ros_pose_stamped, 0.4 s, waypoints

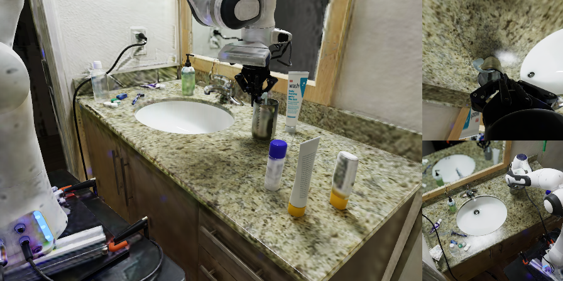R 620 -122 109, 15 1 -99, -15 99 -1, 8. Camera -89 -585 377, 67 60 -43, 68 -74 2
pose: {position: {x: 0.6204, y: -0.1220, z: 0.1087}, orientation: {x: -0.076, y: 0.994, z: 0.000, w: 0.077}}
gripper: {position: 0.0077}

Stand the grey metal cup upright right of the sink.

pose: {position: {x: 0.6381, y: -0.1233, z: 0.1113}, orientation: {x: -0.072, y: 0.994, z: 0.006, w: 0.084}}
gripper: {position: 0.0000}
